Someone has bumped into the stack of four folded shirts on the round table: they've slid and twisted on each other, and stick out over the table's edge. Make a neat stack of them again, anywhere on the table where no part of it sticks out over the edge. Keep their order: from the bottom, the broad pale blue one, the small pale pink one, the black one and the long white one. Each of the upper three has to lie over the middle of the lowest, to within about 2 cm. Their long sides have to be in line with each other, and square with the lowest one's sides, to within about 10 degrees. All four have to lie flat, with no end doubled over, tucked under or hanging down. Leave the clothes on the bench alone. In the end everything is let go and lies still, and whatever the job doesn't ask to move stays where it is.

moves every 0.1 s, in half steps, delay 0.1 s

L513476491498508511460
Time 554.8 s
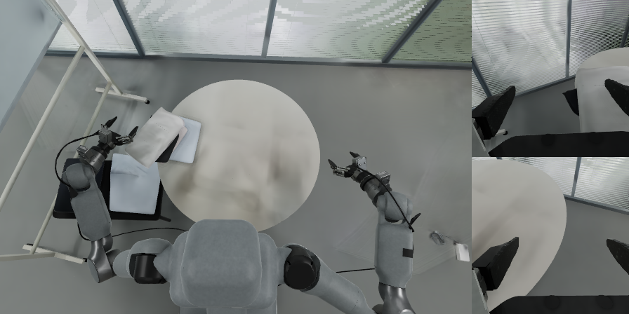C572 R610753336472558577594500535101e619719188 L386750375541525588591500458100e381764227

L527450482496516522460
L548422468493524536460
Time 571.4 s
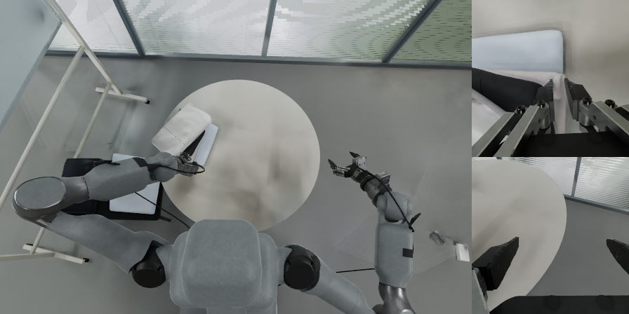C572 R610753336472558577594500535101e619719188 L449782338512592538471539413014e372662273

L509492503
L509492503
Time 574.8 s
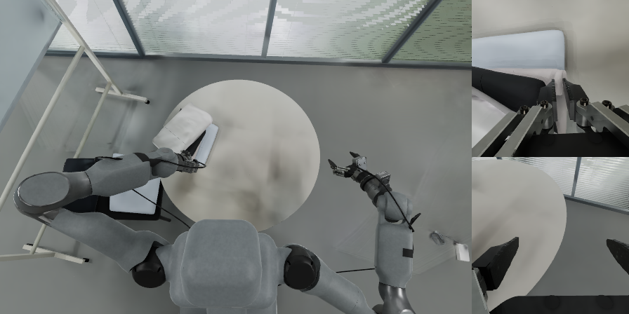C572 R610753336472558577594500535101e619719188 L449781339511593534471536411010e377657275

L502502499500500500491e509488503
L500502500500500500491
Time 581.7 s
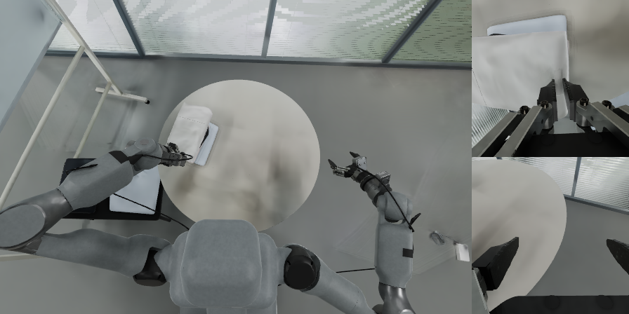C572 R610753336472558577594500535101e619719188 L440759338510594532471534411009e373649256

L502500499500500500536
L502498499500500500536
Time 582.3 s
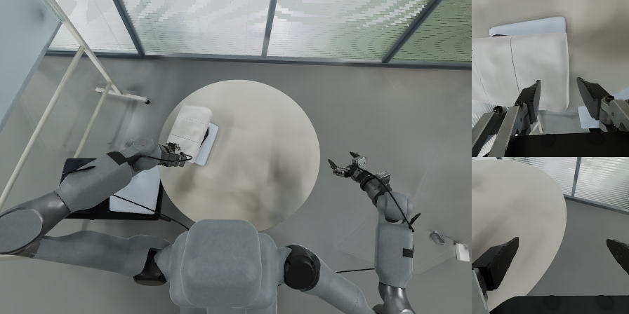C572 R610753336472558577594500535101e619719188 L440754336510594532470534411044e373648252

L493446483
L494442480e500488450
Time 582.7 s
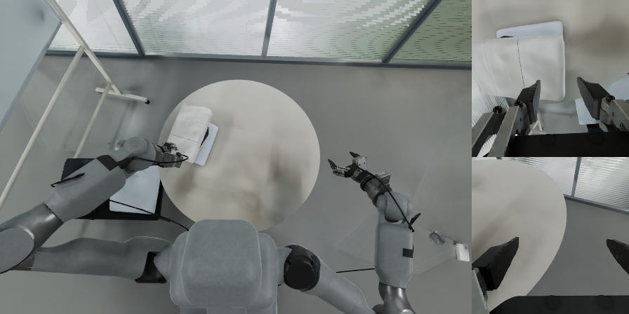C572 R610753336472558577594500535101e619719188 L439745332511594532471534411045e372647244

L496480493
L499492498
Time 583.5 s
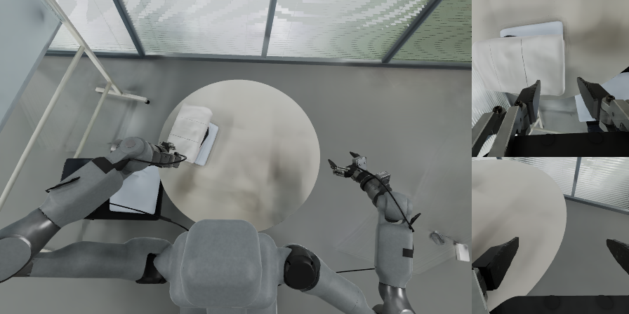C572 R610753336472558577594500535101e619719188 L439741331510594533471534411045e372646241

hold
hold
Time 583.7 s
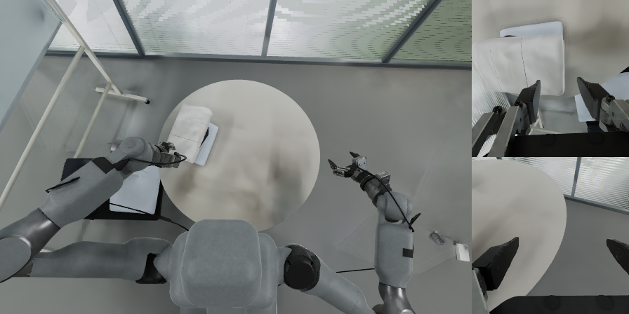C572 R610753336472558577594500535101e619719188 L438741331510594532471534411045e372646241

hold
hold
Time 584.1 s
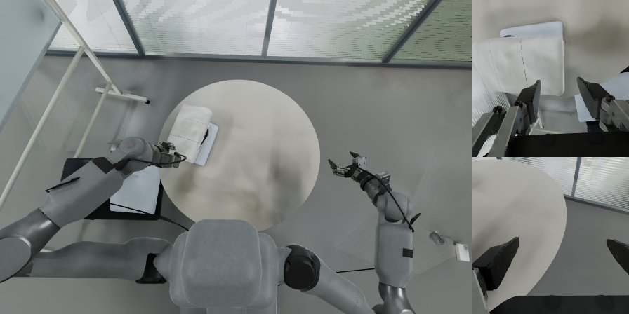C572 R610753336472558577594500535101e619719188 L438741331510594532471534411045e372646241

done
